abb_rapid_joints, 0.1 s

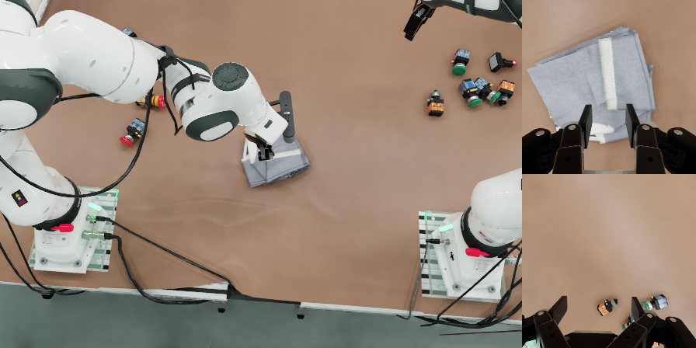R joints 11 -6 9 -128 0 123 -34, 478 -352 256, 0 -1 -100, 81 -59 0, 89. L joints -50 10 -18 -140 -5 164 18, 186 10 109, 3 -24 -97, -99 -12 0, 36. Camera -303 15 1217, 35 1 -94, 6 -100 1
T_ROB_R: MoveAbsJ [10.9,-5.8,9.2,-128.0,0.2,123.0,-34.5], vmax, fine, tool0;
T_ROB_R: g_MoveTo 88.9;
T_ROB_L: MoveAbsJ [-50.4,10.3,-18.1,-140.2,-5.1,163.6,18.3], vmax, fine, tool0;
T_ROB_L: g_MoveTo 36.2;

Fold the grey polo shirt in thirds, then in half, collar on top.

T_ROB_R: MoveAbsJ [10.9,-5.2,9.3,-127.4,0.1,122.8,-34.4], vmax, fine, tool0;
T_ROB_L: MoveAbsJ [-50.6,11.4,-17.8,-140.4,-4.5,164.8,17.9], vmax, fine, tool0;
T_ROB_L: g_MoveTo 36.3;
